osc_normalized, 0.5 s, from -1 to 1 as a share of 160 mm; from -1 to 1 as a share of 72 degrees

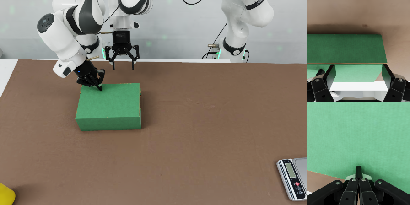R 412 -267 114, -1 34 -94, 5 -94 -34, 0. L 323 -172 133, 61 4 -79, -6 100 1, 80. Camera 1064 -33 896, -59 -1 -81, -1 100 0

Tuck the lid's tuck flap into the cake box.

[0.000, 0.000, 0.000, 0.000, 0.000, 0.000, 1.00, -0.021, 0.037, 0.284, 0.004, -0.002, 0.001, -0.99]
